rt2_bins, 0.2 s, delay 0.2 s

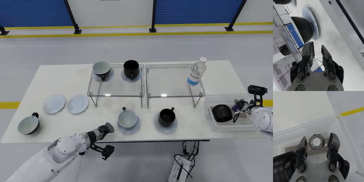R 555 -565 73, 76 -21 -61, -28 -96 -1, 70. L 425 182 44, 55 -61 -57, -29 51 -81, 22. Camera 157 31 780, 57 1 -82, -1 -100 -2

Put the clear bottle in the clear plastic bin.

0 110 132 152 128 128 128 106 128 128 128 128 128 128 209
